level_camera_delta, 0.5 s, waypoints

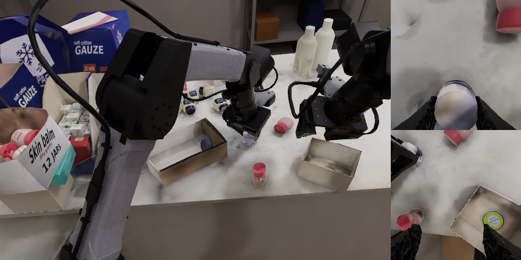R 214 427 408, -22 93 31, 97 23 -1, 63. L 99 519 509, 19 97 16, 78 -5 -62, 38. Camera 549, -6 69 72, 100 9 0

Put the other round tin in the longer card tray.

R460495510534459512499 L500440485466494462488
